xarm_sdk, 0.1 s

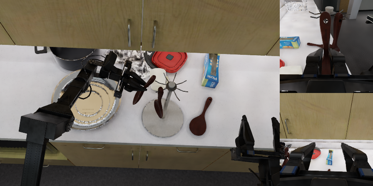R 290 -299 466, 100 -3 8, -4 -100 2, 65. L 501 -13 233, -21 -96 -19, -98 21 2, 14. Camera 59 4 1021, 47 0 -88, 4 -100 2
right.set_servo_cartesian([289.6, -298.7, 466.5, 16.1, -85.2, 161.8])
right.set_gripper_position(850)
left.set_servo_cartesian([500.8, -13.3, 233.4, 174.7, -78.7, -97.0])
left.set_gripper_position(179)

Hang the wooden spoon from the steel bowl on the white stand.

right.set_servo_cartesian([289.6, -298.7, 466.7, 14.8, -85.2, 163.1])
left.set_servo_cartesian([500.0, -12.0, 233.8, 175.8, -78.7, -98.0])
left.set_gripper_position(0)
